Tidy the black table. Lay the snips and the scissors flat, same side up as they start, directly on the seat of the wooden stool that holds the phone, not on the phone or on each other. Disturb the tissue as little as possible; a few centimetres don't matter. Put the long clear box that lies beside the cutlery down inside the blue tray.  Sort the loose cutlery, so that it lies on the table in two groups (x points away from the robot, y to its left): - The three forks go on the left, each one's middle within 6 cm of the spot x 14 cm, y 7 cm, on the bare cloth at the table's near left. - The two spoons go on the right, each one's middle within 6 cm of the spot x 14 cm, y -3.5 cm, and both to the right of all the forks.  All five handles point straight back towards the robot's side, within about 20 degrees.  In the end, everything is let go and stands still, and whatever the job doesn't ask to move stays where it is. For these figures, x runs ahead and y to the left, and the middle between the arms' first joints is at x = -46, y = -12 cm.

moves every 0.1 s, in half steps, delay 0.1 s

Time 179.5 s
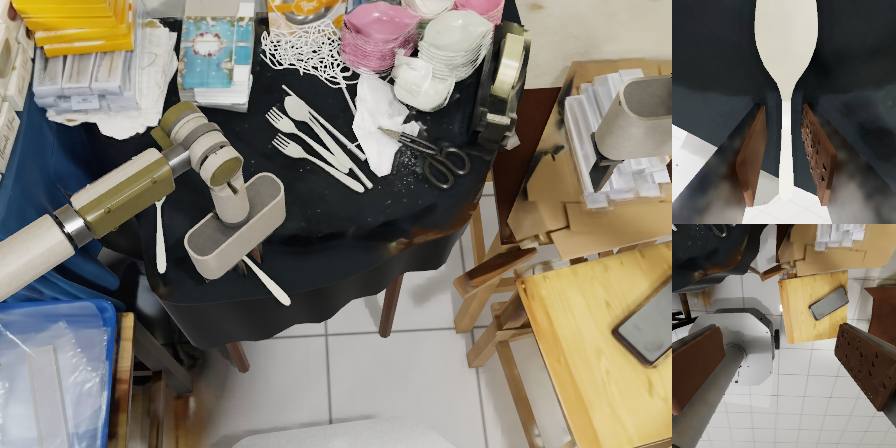C566 R590704356499600500599501512084 L471780358500600500571500570024

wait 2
L500500500500498500476
L500500500500498500476
L500500500500500500494
L500500500500500500494
L500500500500500500494
L500454500
L500408500
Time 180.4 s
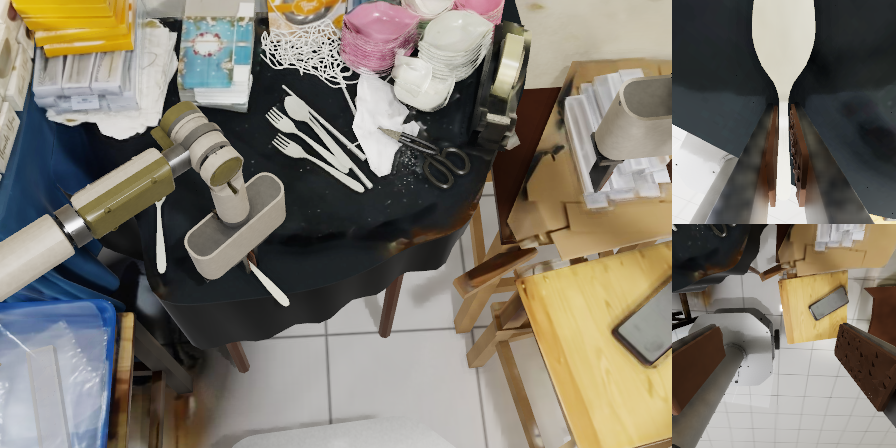C566 R590704356499600500599501512084 L471779358500600500571500570007

L500436502
L500482502
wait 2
L500502502
L499504510500506500494
L499508520500514500494
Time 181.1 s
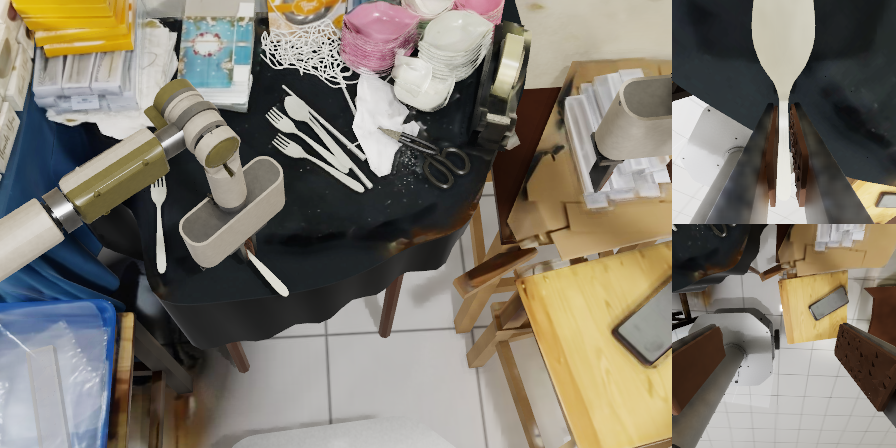C566 R590704356499600500599501512084 L471769358500600500572500569007

L498512530500520500494
L497514536500526500494
L497516540500528500494
L496518544500530500494
L494520544500532500494
